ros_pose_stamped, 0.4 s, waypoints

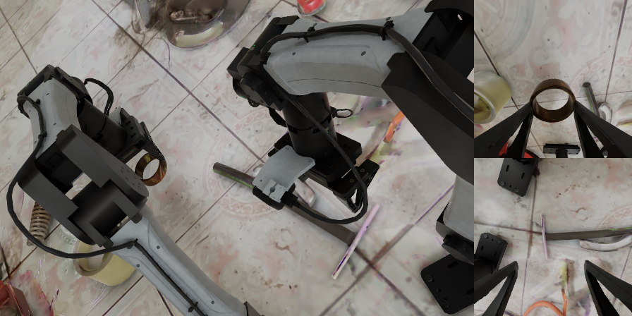R 161 -25 124, -14 26 -96, 90 43 -1, 97. L 427 255 117, -1 0 -100, 12 -99 0, 61. Camera -215 -79 702, 66 20 -73, -30 -82 -49
right_pose: {position: {x: 0.1610, y: -0.0251, z: 0.1236}, orientation: {x: -0.529, y: -0.836, z: -0.072, w: 0.128}}
right_gripper: {position: 0.0970}
left_pose: {position: {x: 0.4274, y: 0.2554, z: 0.1165}, orientation: {x: -0.998, y: -0.058, z: 0.003, w: 0.001}}
left_gripper: {position: 0.0614}

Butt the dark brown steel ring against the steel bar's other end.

right_pose: {position: {x: 0.1609, y: -0.0251, z: 0.1237}, orientation: {x: -0.529, y: -0.836, z: -0.072, w: 0.128}}
right_gripper: {position: 0.0979}
left_pose: {position: {x: 0.4583, y: 0.1781, z: 0.0677}, orientation: {x: -0.967, y: -0.255, z: -0.002, w: -0.003}}
left_gripper: {position: 0.0455}
